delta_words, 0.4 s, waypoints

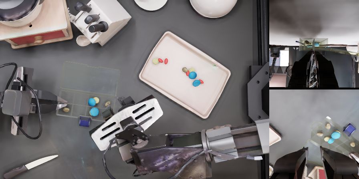R 32 631 -8, -15 95 28, -86 2 -51, 21. L -95 665 -3, 90 44 -8, 9 0 100, 0. Camera 702, 12 99 4, 99 -12 0

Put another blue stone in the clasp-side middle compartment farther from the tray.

R right 171 down 6 away 43 tipnear 11 ccw 4 tipright 7 open 1 L left 9 down 10 away 2 ccw 1 tipleft 2 close 1
